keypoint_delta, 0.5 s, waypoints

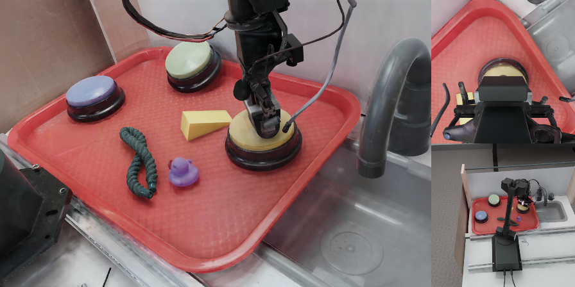R 4 245 341, 1 100 1, 20 1 -98, 5. Camera 302, -11 63 77, 98 18 0

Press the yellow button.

R503506503489500534503500463
